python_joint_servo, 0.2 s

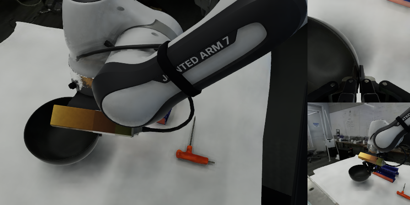R joints 31 21 -17 -113 9 140 78, 621 173 92, 12 5 -99, -93 -34 -12, 5. Camera 372 440 622, 25 -57 -78, -92 -39 0
arm.servo_j([0.541, 0.371, -0.290, -1.966, 0.162, 2.443, 1.367])
arm.gripper.move(0.005)

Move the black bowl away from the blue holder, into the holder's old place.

arm.servo_j([0.601, 0.274, -0.293, -2.115, 0.120, 2.531, 1.448])
arm.gripper.move(0.000)
